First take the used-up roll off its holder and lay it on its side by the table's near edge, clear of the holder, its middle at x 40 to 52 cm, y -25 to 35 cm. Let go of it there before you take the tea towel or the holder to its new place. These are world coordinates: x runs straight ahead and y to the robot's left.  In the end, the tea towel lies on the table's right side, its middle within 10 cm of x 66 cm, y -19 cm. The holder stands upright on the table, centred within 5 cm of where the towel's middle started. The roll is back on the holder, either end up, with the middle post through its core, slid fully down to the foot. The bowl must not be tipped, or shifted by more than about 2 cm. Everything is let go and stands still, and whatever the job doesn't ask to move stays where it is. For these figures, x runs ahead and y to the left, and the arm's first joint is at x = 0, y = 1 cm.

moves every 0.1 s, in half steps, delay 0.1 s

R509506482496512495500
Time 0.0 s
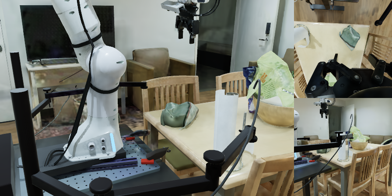C518 R547533553501599517457485589088e450458471

R517512463494524489500
R526518440490536482500
R529520425487544479500
R527518417485548475500
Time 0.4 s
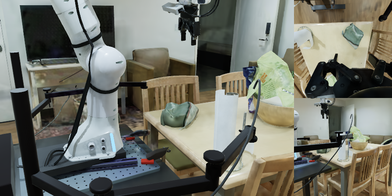C518 R551536548507599513469490595088e448458471

R524516416485550474500
R523516414487550473500
R523516414487550473500
R525518413487550473500
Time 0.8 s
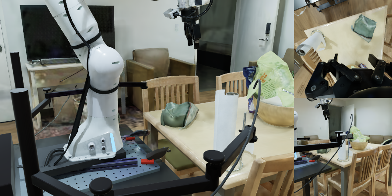C518 R555539537520598502493499600088e443459472

R527518413485550474500
R528516414485550474500
R528516414485550474500
R528516416485550474500
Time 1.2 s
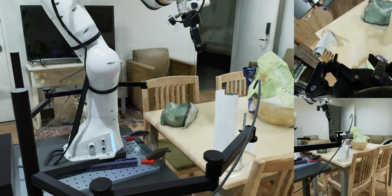C518 R560543526529595489518506598088e438461475

R528516416485550474500
R528514416485550474500
R528514416485550474500
R528514416485550474500
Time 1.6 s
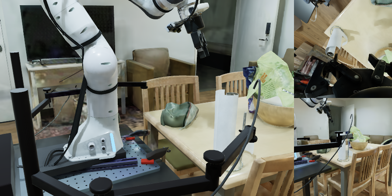C518 R565547513535590472546510588088e437461481

R529514418485550474500
R532516419485548474500
R532518421485548475500
R535520423485548475500
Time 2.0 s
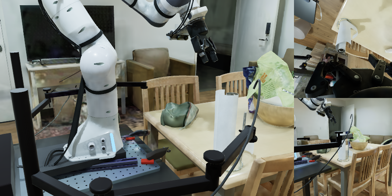C518 R568549502536584459565509575088e438461486

R535520424485548475500
R535520429486546477500
R532516438487542481500
R529510450490536484500
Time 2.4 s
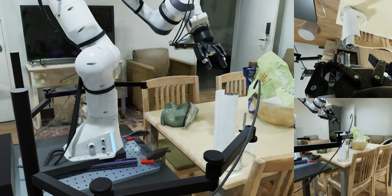C518 R572553491534576445582505558088e443461492

R526504459492530488500
R523500467492524490500
R520498472491520492500
R518496477492518494500
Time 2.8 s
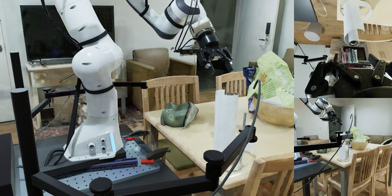C518 R574555485531573439588501547088e448460494

R515496482492516494500
R515496482494514494500
R515496482494514494500
R514496480494514496500
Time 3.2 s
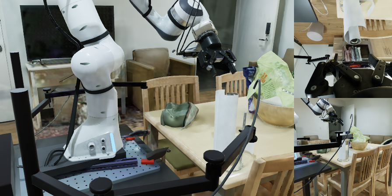C518 R575556483529571436591500541088e452460494

R513494487495510498500
R512492492496506499500
R509490497496504499500
R508490497496504499500
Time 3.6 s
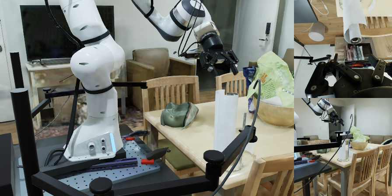C518 R576556482527571435593499538088e454459494

R508490497496504499500
R507490496
R508492497
R506496498
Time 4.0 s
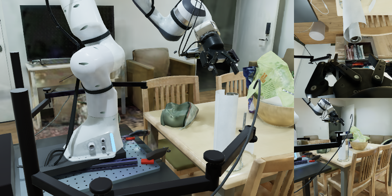C518 R577555481527570433593499537088e455459494

hold
hold
hold
hold
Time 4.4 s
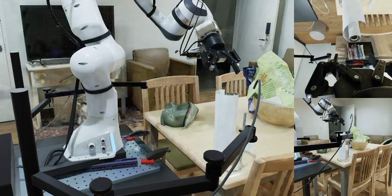C518 R577555481526570433593500536088e456459494

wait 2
R506528492498498501500
R511556483498496501500
R511560483
R513580483
